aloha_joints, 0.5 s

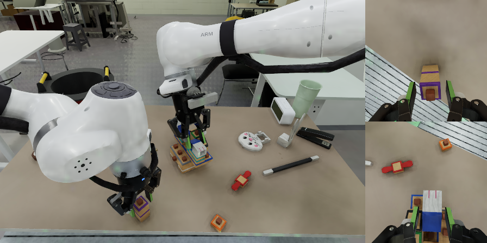R joints -6 38 61 -89 -19 81 -146, 386 -42 122, -45 -24 -86, -47 88 0, 42. L joints -47 -23 -6 -158 -4 134 -93, 219 110 57, -1 0 -100, 72 -70 -1, 49. Camera -64 7 562, 78 -1 -62, -1 -100 1
[-0.825, -0.410, -0.102, -2.752, -0.062, 2.340, -1.618, 0.60, -0.100, 0.670, 1.062, -1.562, -0.336, 1.414, -2.555, 0.51]

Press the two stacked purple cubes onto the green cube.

[-0.818, -0.391, -0.114, -2.767, -0.059, 2.380, -1.623, 0.11, -0.290, 0.375, 1.147, -1.756, -0.239, 1.501, -2.404, 0.59]
